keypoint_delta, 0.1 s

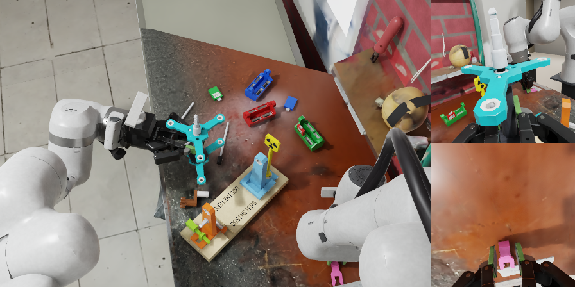R 291 1184 384, 1 99 -15, 100 0 6, 31. L -40 989 588, 96 0 -26, -26 0 -96, 23. Camera 1208, 0 86 51, 100 0 0

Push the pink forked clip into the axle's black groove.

R499505500495499500504500501 L500500500506500522494500479
